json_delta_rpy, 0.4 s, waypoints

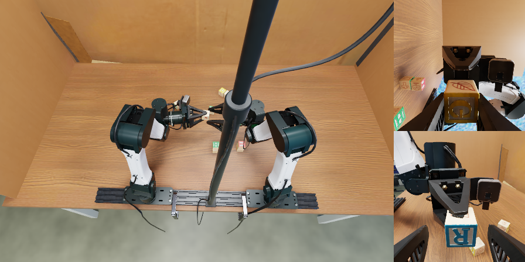R 301 1 170, 10 99 -1, 99 -10 -2, 60. L 303 31 168, 12 -99 0, 2 0 100, 29. Camera -196 30 930, 49 3 -87, 3 -100 -1

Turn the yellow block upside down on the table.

{"right": {"position": {"x": 3.2, "y": 9.9, "z": 0.0}, "rotation": {"roll": -0.1, "pitch": -0.6, "yaw": -0.3}}, "left": {"grip": 0.00}}
